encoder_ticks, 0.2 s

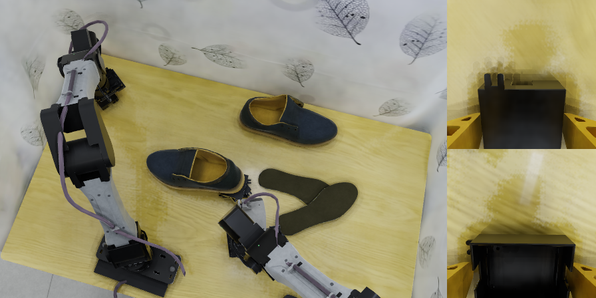R joints 62 85 39 -35 8 36, 132 -19 16, 19 8 -98, 44 -90 1, 71. L joints 33 124 89 -45 -5 -23, 366 483 15, 10 17 -98, 83 -55 -1, 59. Camera 29 23 1051, 27 9 -96, 32 -95 0
2758,3011,2488,1651,2139,2457,71,2421,3457,3059,1538,1993,1785,59

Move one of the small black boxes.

2758,3012,2488,1651,2139,2457,30,2423,3456,3057,1540,2001,1787,88
